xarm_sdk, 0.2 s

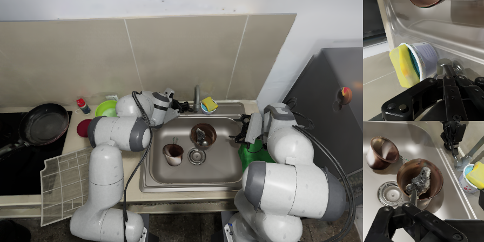R 448 -252 201, 43 68 -59, 90 -33 28, 87. L 651 -55 68, 12 -80 -59, 10 60 -79, 1. Camera -83 14 1208, 50 -1 -87, -3 -100 -1
right.set_servo_cartesian([448.4, -251.6, 200.8, 154.5, -48.9, 89.7])
right.set_gripper_position(846)
left.set_servo_cartesian([651.5, -54.7, 67.8, -126.7, 8.8, -177.7])
left.set_gripper_position(6)

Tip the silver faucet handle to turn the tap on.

right.set_servo_cartesian([448.3, -251.5, 200.7, 154.5, -49.0, 89.7])
right.set_gripper_position(850)
left.set_servo_cartesian([654.3, -57.4, 64.9, -126.3, 8.7, -177.8])
left.set_gripper_position(4)
